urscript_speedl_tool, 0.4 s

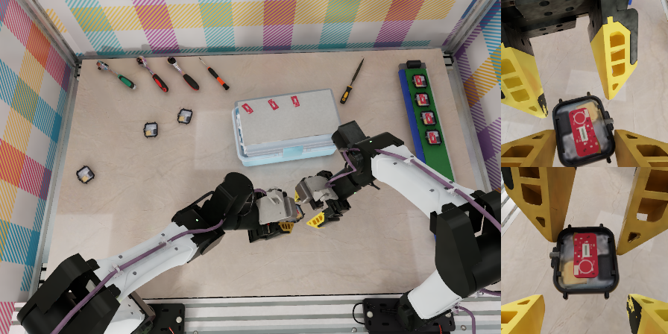R 112 803 202, -70 62 -36, -41 7 91, 55. L 66 784 186, 85 52 13, 16 -1 -99, 38. Camera 902, -2 93 36, 100 2 0

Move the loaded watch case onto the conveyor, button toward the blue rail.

speedl(in_tool([0.003, -0.006, 0.009, 0.02, 0.00, -0.02]), a=5) # right
rq_move(103) # right
speedl(in_tool([0.000, 0.000, 0.000, 0.00, 0.00, 0.00]), a=5) # left
rq_move(255) # left
